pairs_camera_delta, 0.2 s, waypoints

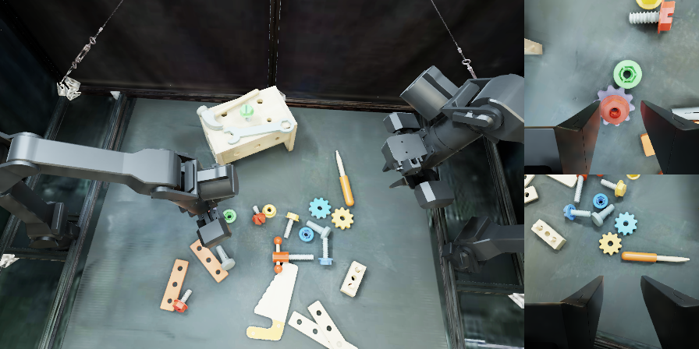R 256 4 662, -33 47 82, -20 -88 42, 33. L -113 83 768, 20 32 92, 42 82 -38, 36. Camera 793, 0 -43 -90

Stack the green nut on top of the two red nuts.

R: rotation rx=-0.1 ry=+0.0 rz=+0.1 grip=+1 | L: position x=+23 y=-3 z=-1 rotation rx=-3.4 ry=-5.2 rz=+11.8 grip=+9
